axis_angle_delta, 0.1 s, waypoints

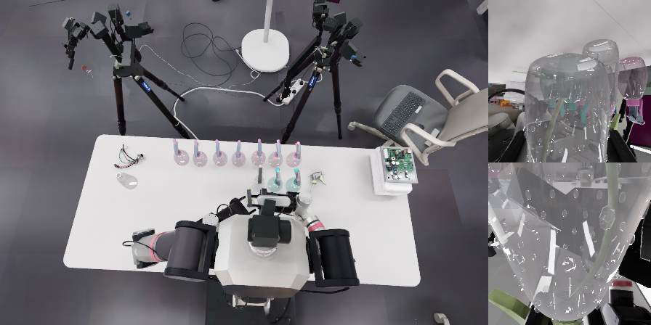R 205 36 245, 0 99 14, -100 0 0, 28. L 203 41 157, 56 -65 -51, 76 65 0, 66. Camera -6 52 1386, 32 2 -95, 5 -100 0

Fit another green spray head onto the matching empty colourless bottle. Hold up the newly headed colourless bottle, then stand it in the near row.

right position: 0.0 0.0 -0.3; rotation: 0.89 -0.01 -0.45 0.4; gripper: 0.0
left position: 0.0 0.0 0.0; rotation: 0.90 0.30 -0.32 0.4; gripper: 2.6
